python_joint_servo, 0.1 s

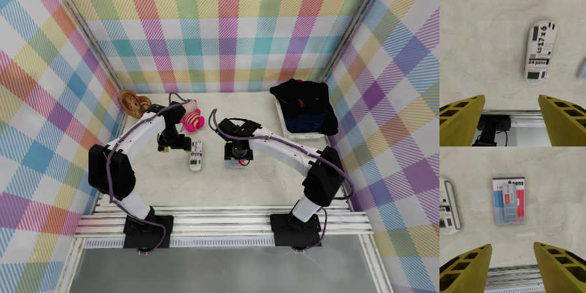R joints 48 98 81 -64 10 47, 255 -73 136, 22 -1 -97, -2 -100 1, 60. L joints -20 98 82 -73 0 -20, 291 195 130, -1 0 -100, -1 -100 0, 80. Camera -108 0 849, 50 1 -87, -1 -100 -1
right.servo_j([0.834, 1.706, 1.412, -1.124, 0.178, 0.823])
right.gripper.move(0.060)
left.servo_j([-0.353, 1.711, 1.423, -1.275, -0.004, -0.358])
left.gripper.move(0.080)

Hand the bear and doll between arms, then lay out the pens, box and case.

right.servo_j([0.834, 1.697, 1.433, -1.147, 0.184, 0.820])
